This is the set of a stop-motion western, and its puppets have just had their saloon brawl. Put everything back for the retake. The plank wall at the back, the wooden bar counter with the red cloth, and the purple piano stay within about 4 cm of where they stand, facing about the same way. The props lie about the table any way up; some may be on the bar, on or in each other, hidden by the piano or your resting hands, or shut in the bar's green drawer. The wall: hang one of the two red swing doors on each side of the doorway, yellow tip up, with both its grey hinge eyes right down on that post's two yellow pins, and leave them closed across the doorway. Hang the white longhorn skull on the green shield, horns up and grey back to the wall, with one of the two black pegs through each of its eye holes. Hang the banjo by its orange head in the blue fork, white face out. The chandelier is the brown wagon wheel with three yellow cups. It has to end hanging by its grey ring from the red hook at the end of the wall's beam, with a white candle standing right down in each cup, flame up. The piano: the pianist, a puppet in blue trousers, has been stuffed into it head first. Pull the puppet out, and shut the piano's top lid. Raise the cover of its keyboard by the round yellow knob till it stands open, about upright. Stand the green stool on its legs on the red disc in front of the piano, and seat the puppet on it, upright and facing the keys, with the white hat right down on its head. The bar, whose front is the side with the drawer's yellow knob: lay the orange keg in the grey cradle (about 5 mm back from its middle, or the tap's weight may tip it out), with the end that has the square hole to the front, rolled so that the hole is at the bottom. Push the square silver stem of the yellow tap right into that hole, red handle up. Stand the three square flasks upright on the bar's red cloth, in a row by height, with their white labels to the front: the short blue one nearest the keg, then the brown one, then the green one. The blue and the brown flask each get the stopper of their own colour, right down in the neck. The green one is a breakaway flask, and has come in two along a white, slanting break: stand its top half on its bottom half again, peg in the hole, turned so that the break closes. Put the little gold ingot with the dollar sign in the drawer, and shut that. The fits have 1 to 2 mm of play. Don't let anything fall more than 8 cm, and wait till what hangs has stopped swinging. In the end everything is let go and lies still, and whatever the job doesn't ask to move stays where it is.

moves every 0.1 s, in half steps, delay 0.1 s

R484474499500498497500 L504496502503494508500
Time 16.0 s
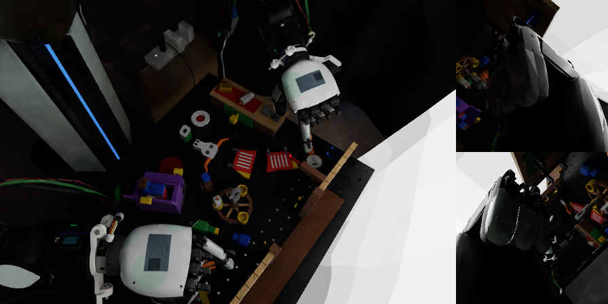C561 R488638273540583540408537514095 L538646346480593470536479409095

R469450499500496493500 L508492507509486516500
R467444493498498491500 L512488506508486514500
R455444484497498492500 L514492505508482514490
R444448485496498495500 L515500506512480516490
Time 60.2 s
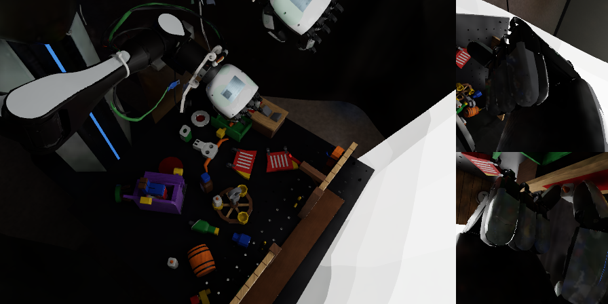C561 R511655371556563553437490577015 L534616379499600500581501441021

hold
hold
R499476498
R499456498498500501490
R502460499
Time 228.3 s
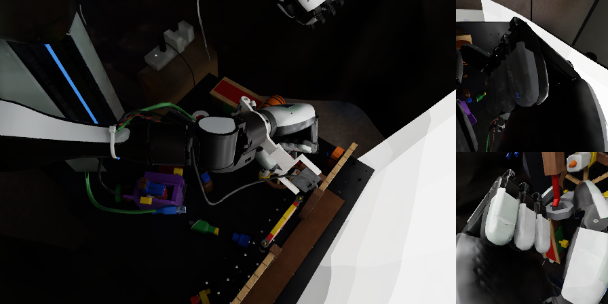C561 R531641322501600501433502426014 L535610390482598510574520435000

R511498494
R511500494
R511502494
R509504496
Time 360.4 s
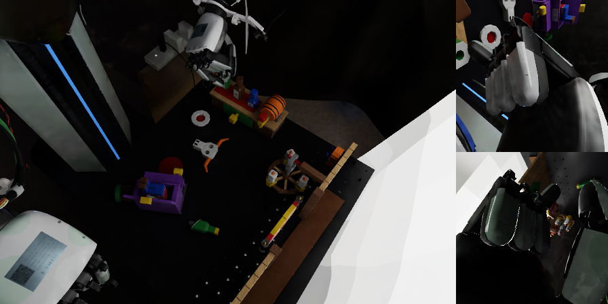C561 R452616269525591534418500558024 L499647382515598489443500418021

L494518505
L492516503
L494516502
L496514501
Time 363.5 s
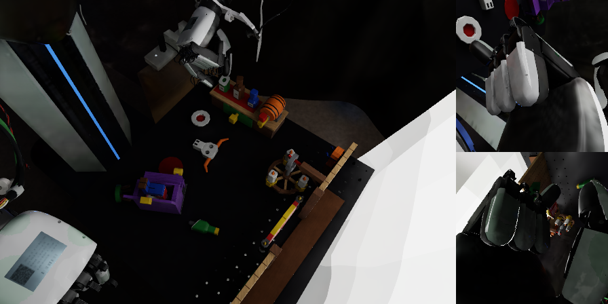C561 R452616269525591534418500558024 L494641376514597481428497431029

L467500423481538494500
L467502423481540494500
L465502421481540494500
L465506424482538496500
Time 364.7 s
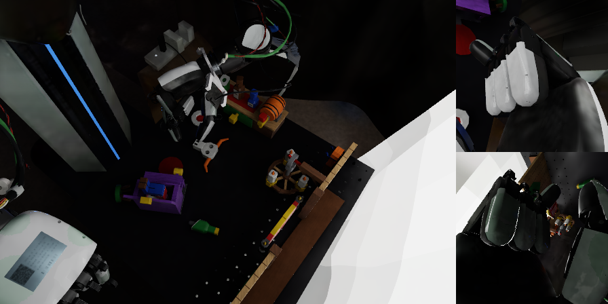C561 R452616269525591534418500558024 L479646339500583444400498498029

L479512463493516500500
L484512469494512499500
L488512477497510500500
L490510480497508500500
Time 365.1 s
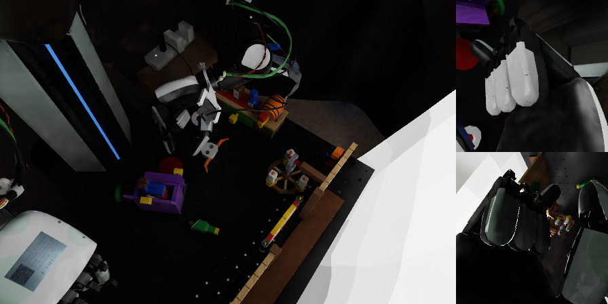C561 R452616269525591534418500558024 L477648333495580441400499507029

L492510483497506500500
L494510485499506498500
L492508486499506498500
L492506486497506500500
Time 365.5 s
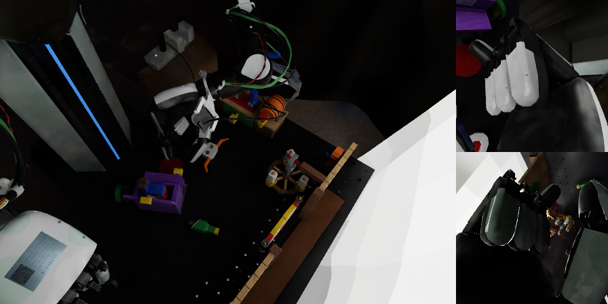C561 R452616269525591534418500558024 L476650330493580440401500511029

L494504489
L498502494
hold
hold
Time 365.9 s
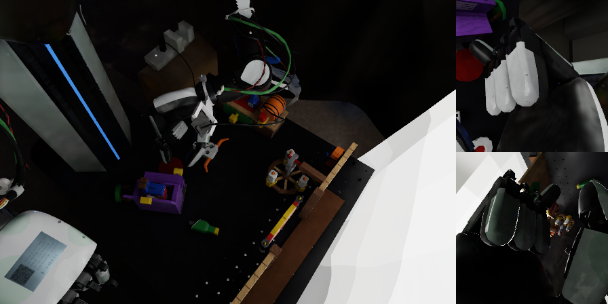C561 R452616269525591534418500558024 L475651329492579439401500513029

hold
L501510494500498500496
L500520487
L499524488
L497520490
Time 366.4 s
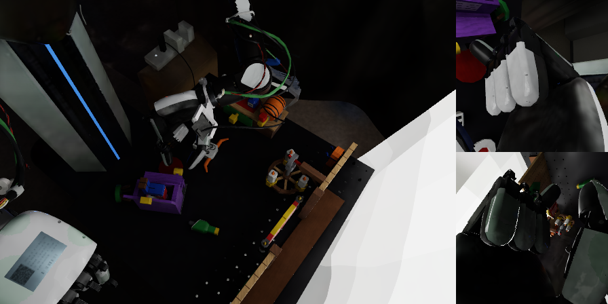C561 R452616269525591534418500558024 L475653328492579439401500513029

L497516492
L495516494
L495516496
L496512498
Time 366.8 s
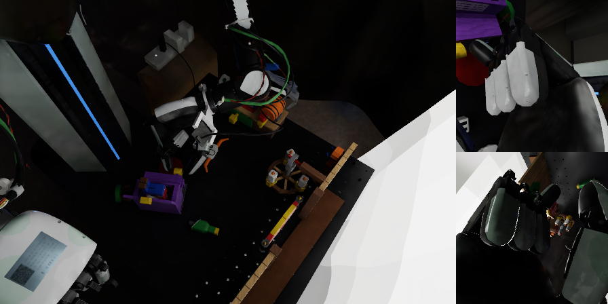C561 R452616269525591534418500558024 L475656326492579439401500513029

L498512497
L499514496
L499510496
L499504498
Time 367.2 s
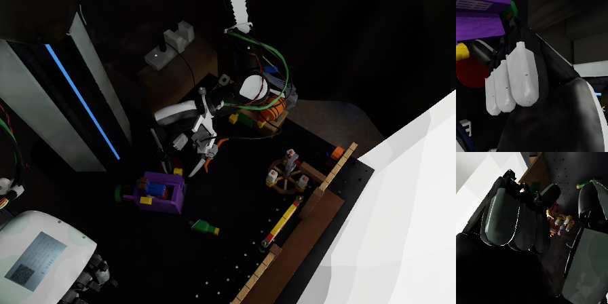C561 R452616269525591534418500558024 L474658326492579439401500513029

hold
hold
hold
L500500500503500500472
L500500500503500500472
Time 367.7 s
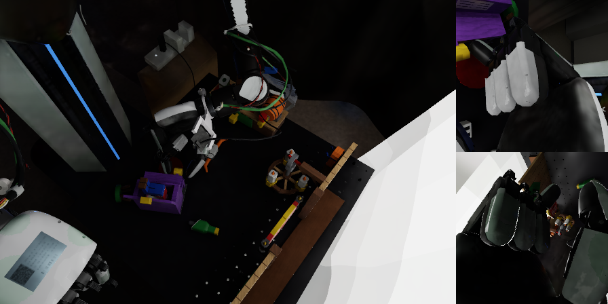C561 R452616269525591534418500558024 L474658326492579439401500513024

L500500497500500500485
L502500499500500500488
L502500499500500500488
L502500499500500500488
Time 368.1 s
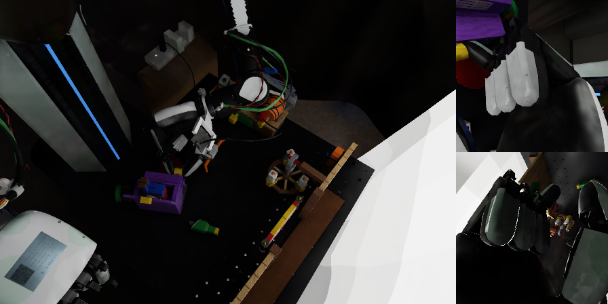C561 R452616269525591534418500558024 L474658326492579440401499513016

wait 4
L500484497
L501468494
L496456481
L494452469
L496464468
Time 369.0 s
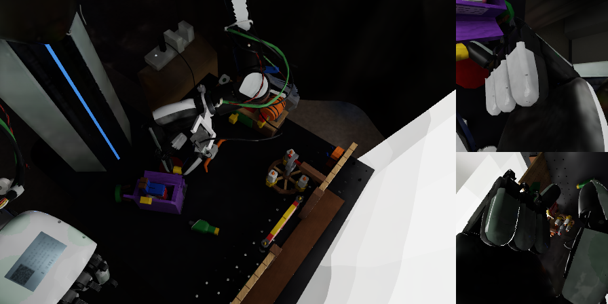C561 R452616269525591534418500558024 L474654325491581442401499514016

L495478471
L494490479
L497494482
L496496488
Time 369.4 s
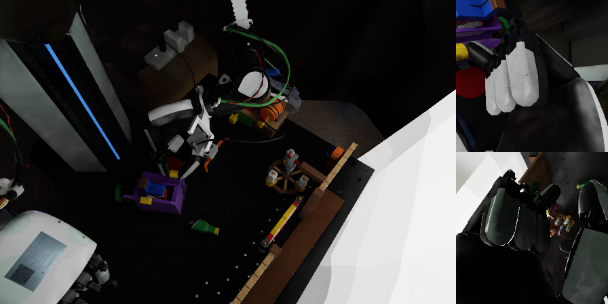C561 R452616269525591534418500558024 L473650320491580440401499513016

L498500494
hold
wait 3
L499500498500500500518
L499500498500500500518
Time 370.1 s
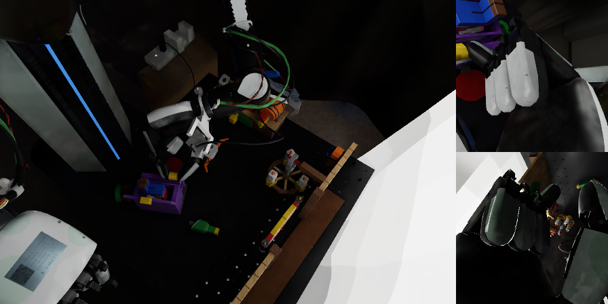C561 R452616269525591534418500558024 L473650319491579440401499513016

L499500498500500500514
L500500500500500500509
L501500502500500500507
L501500502500500500505
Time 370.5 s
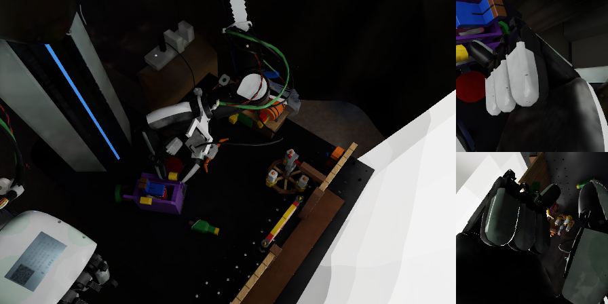C561 R452616269525591534418500558024 L473650319491579440401499513023

hold
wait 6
L503478508
L508458514
L513430518502492503500
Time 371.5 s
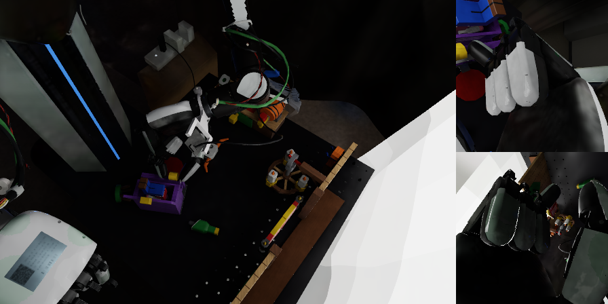C561 R452616269525591534418500558024 L473648320492580441401500514024

L516412521508486507500
L518426511510478510505
L520446500513472510505
L521472492517470512505
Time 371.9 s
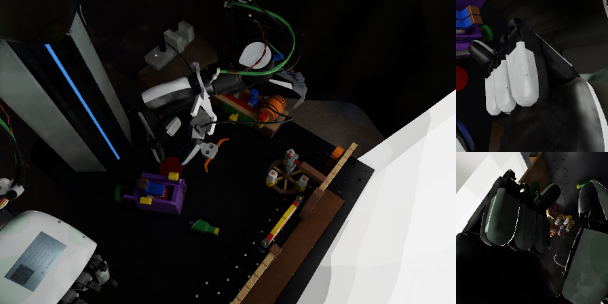C561 R452616269525591534418500558024 L475635322492584447400493503024

L516480488517472512505
L514486482517472512505
L510490480517472512505
L510494477518472514505
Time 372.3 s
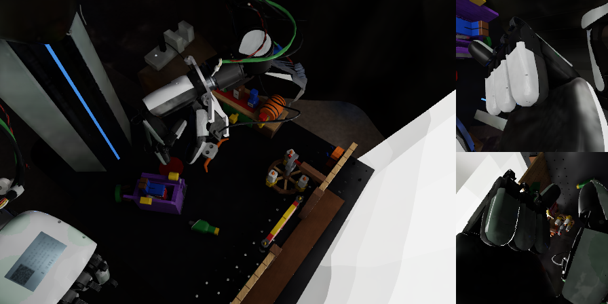C561 R452616269525591534418500558024 L478633320494591458403485481026

L509498476518472514505
L511500474517472512505
L508502471517472512505
L508504471517472512505
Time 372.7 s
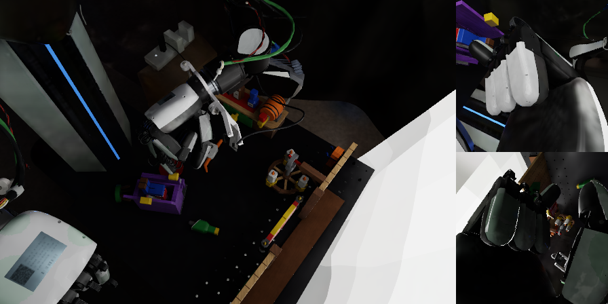C561 R452616269525591534418500558024 L480634316492595470411480460027

L507506470517472512505
L507508470517474512505
L506508468517474512505
L507508470517474512505
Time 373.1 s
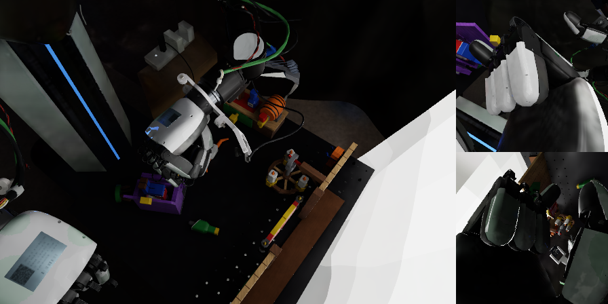C561 R452616269525591534418500558024 L482635312488597481423479440028

L505510471516478511500
L504510472514478509505
L504512472514478509500
L504516472514478512505
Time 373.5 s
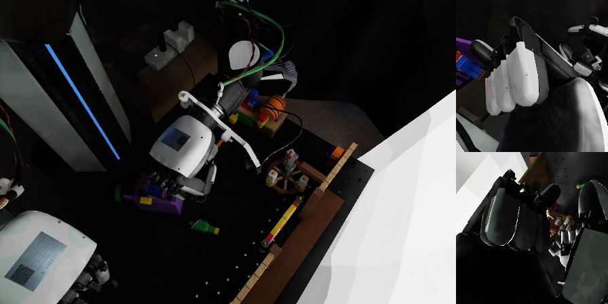C561 R452616269525591534418500558024 L484638307482598491436481426029

L505520471516476511500
L505528471518474511505
L504530469517474512505
L503540468517474512500
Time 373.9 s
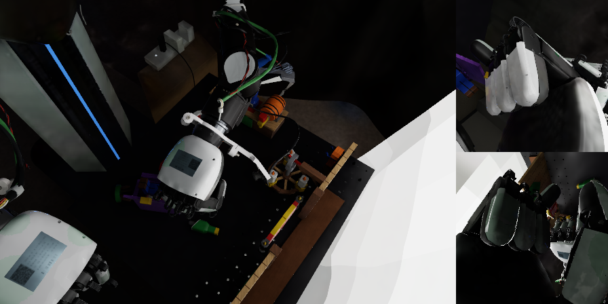C561 R452616269525591534418500558024 L486642303474597499451486414030

L504546472518476511500
L500536480512486506500
L496530485505492504500
L494530489504494505500
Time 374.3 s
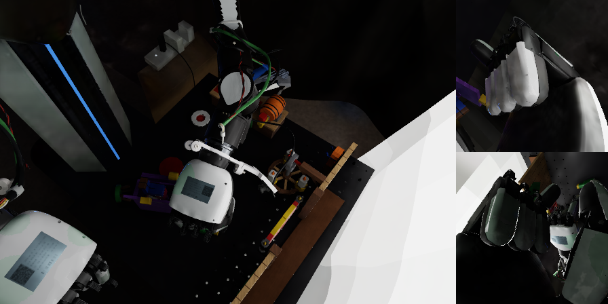C561 R452616269525591534418500558024 L488648299468595504465492407031

L498532494505496504500
L499526496
L498522494503498500500
L496518495504496502500
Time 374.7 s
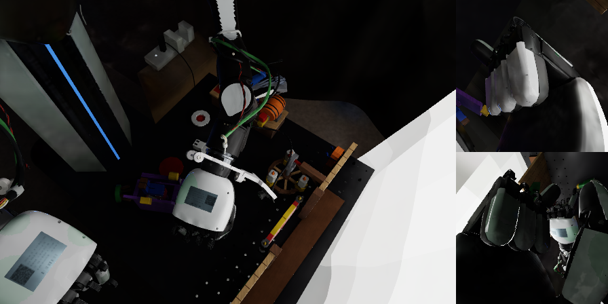C561 R452616269525591534418500558024 L488653298466594505468494406031

L496518498
L498518497
L500518497501498502500
L499512498
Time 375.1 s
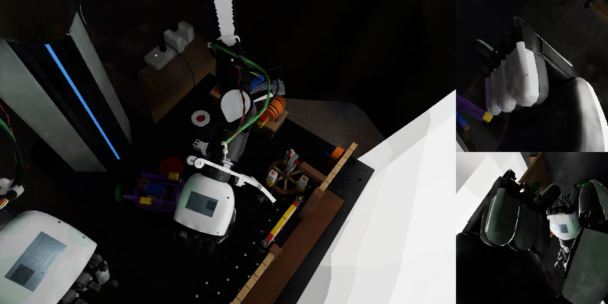C561 R452616269525591534418500558024 L488656297465594506469495405031

L497506500
hold
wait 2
L496516501503502500500
L495526504503504500500
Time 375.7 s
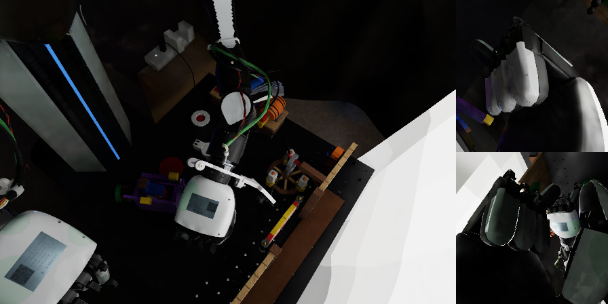C561 R452616269525591534418500558024 L488657297465593506470495405031

L494530505
L494526505
L497522502
L498518501
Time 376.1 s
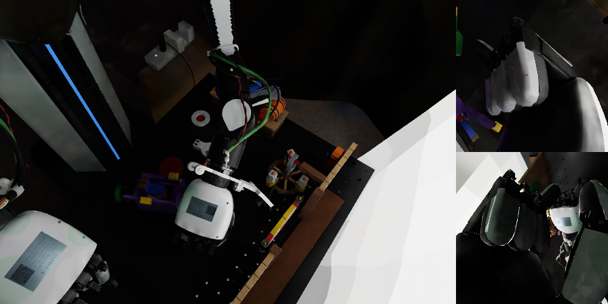C561 R452616269525591534418500558024 L487662298465593507468496405031

L498518501
L497512500
L497512500
L497512500
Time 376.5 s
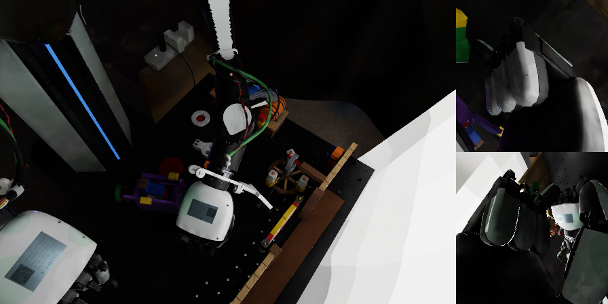C561 R452616269525591534418500558024 L487664298465593507469496405031

L498510501
L498506501
hold
hold
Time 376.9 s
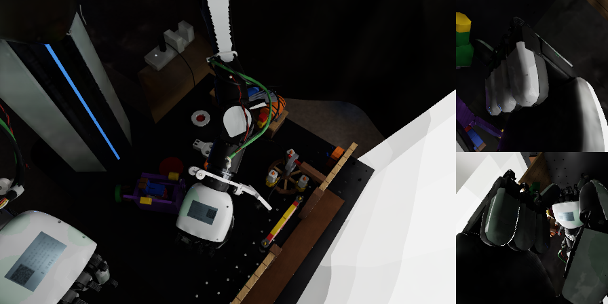C561 R452616269525591534418500558024 L487666298465593508469496405031

hold
L498500501500502500467
L498500501500502500467
L500502500500502500481
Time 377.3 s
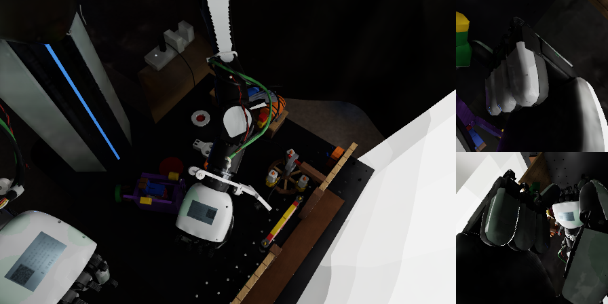C561 R452616269525591534418500558024 L487666298465593508468496405021

L502500499500500500484
L502500499500500500484
L500500500500500500484
hold
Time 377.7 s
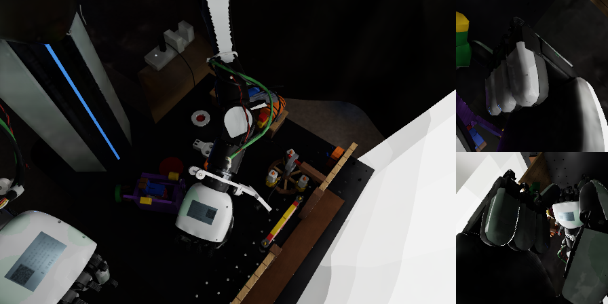C561 R452616269525591534418500558024 L487666298465593508467496406020

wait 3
L502476499
L503454498500498500490
L503460498
L508474494
L507492500
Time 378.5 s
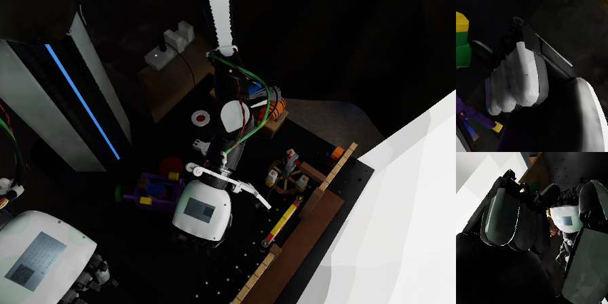C561 R452616269525591534418500558024 L486661297465593508467496406021

L504496502
L503498500
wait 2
L501456502491500502490
L502416503484500502490
L508394514480492513490
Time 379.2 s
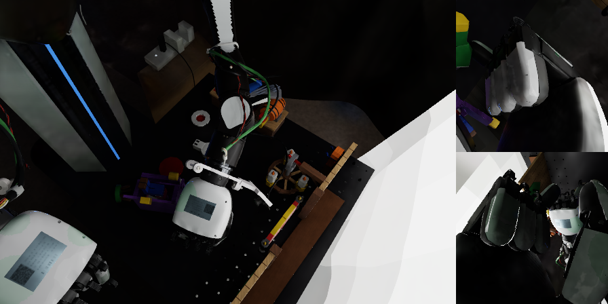C561 R452616269525591534418500558024 L486657298464593506467494406021

L517392522480482523490
L524412535485474526490
L526424538489472528490
L523434538492474529490
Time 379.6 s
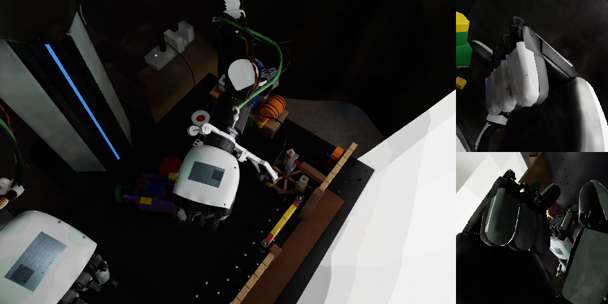C561 R452616269525591534418500558024 L485639300449586491481478404021

L521440534493474528490
L518446534496474528490
L515450534497476530490
L514456535497476530490
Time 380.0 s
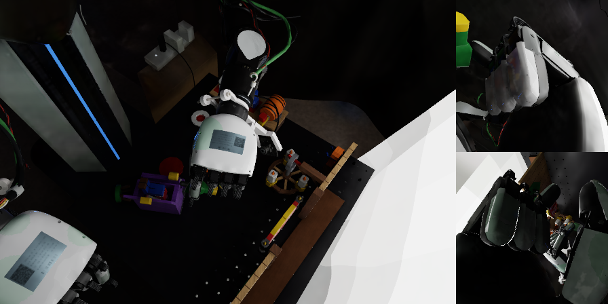C561 R452616269525591534418500558024 L487628306435573478502473404021

L514458535499476531490
L514464535501476532490
L513466533501476532490
L513468533503478530490
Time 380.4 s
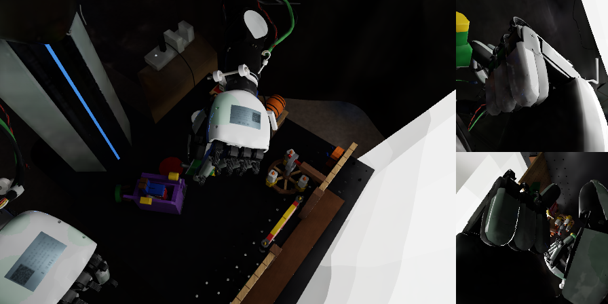C561 R452616269525591534418500558024 L488621311424556467523476406021

L510470533504480532490
L511472532504480532490
L510474533505480534490
L509476531507480532490
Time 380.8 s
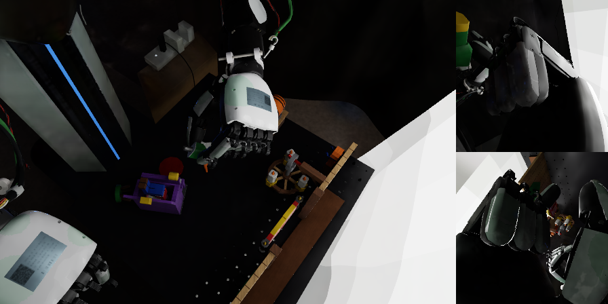C561 R452616269525591534418500558024 L489615317417537457542489410021

L509476531507480532490
L509478531507482532490
L509480531507482532490
L509482531508484534490
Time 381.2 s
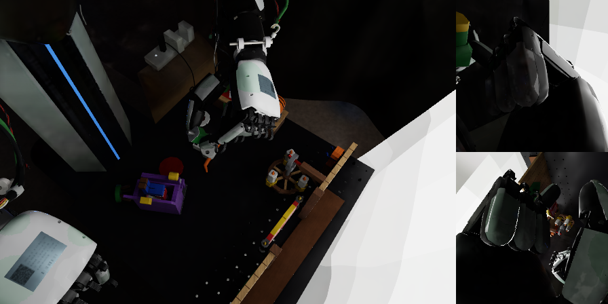C561 R452616269525591534418500558024 L489612321417521449553503415021

L509482531508484534490
L509482531508486534490
L507484530508486534490
L509484528509486536490
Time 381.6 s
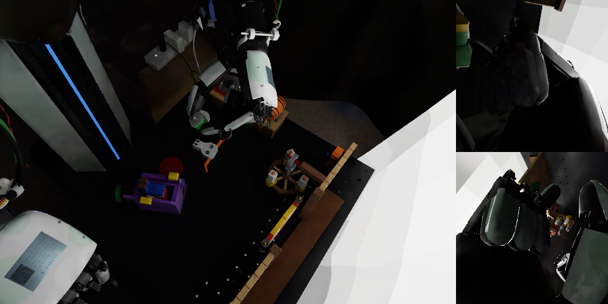C561 R452616269525591534418500558024 L489609327419502441558524422021

L507486530509486536490
L507486530508488534490
L506488528508490534490
L506490528509490536490
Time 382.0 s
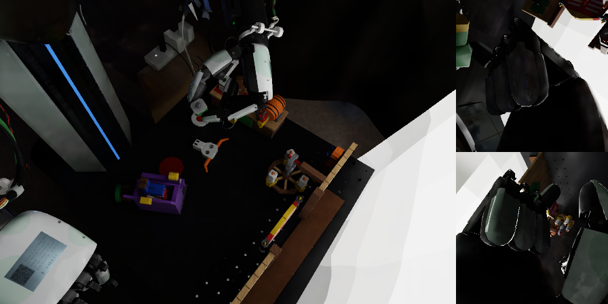C561 R452616269525591534418500558024 L490607331425488435555542428021

L506494528511490537490
L506494528509490536490
L508496527509490536490
L507498520506494521490
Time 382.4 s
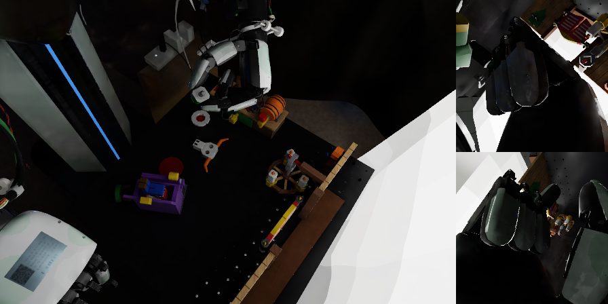C561 R452616269525591534418500558024 L490605335433474430546559434021

L506500518506496518490
L505496516507496522490
L505498516507496522490
L506498515505494524490
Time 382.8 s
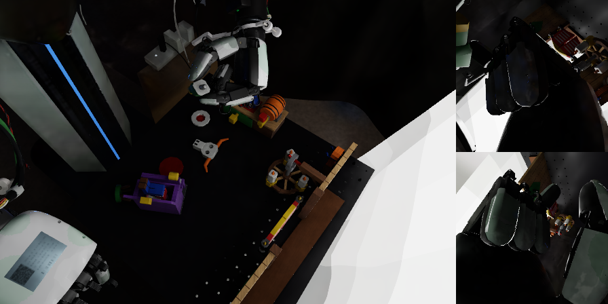C561 R452616269525591534418500558024 L490604338440467428537569438021

L508498517505494524490
L506500518507496522490
L507500512505496514490
L506502505
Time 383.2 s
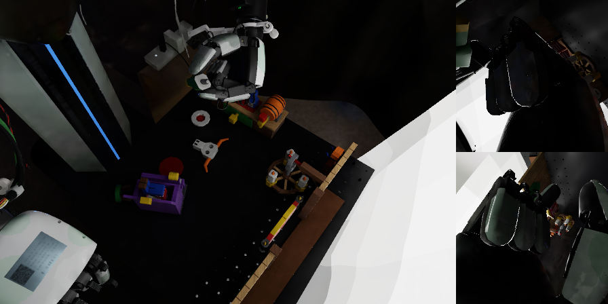C561 R452616269525591534418500558024 L490603341447461425527576441021

L504500502
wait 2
L504498502
L504498502
hold
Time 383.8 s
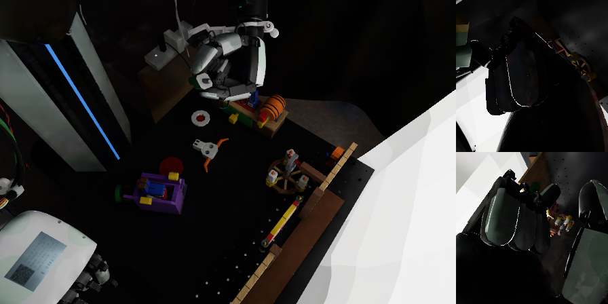C561 R452616269525591534418500558024 L490604342448461424527577442021

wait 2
L503500508502498516490
L502500516506498531490
L504506522512496536490
L506508525514496535490
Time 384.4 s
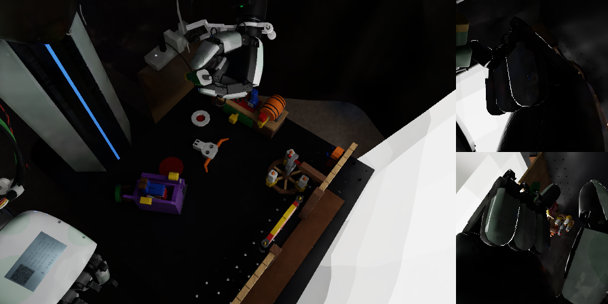C561 R452616269525591534418500558024 L490603343455455423516581444021

L506510525512496536490
L508512527512496536490
L506516528515496536490
L505516526514498535490
